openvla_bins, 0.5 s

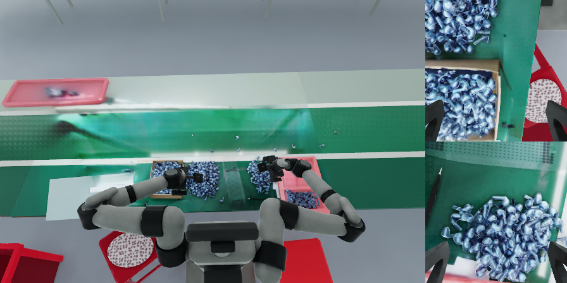R 278 164 1226, -40 45 79, -21 -89 40, 89. L -151 216 1144, 3 52 85, 2 85 -52, 89. Camera 1260, -2 -53 -85

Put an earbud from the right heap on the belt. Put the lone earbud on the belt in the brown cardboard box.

138 163 142 107 151 137 252 128 128 128 128 128 128 253
